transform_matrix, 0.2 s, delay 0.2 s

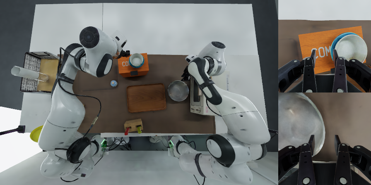R 634 -400 121, -27 7 -96, 94 -21 -27, 40. L 751 93 288, 32 -16 -93, -6 -99 15, 39. Camera 435 -17 874, 9 0 -100, 0 -100 0
right matrix: 0.221 0.939 -0.265 0.634 0.975 -0.210 0.067 -0.400 0.007 -0.273 -0.962 0.121; gripper: 0.040
left matrix: 0.945 -0.058 0.320 0.751 -0.006 -0.987 -0.161 0.093 0.326 0.150 -0.933 0.288; gripper: 0.039

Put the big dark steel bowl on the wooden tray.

right matrix: 0.221 0.939 -0.265 0.634 0.975 -0.210 0.068 -0.400 0.008 -0.274 -0.962 0.121
left matrix: 0.942 -0.048 0.333 0.754 0.003 -0.989 -0.150 0.092 0.337 0.143 -0.931 0.288; gripper: 0.040
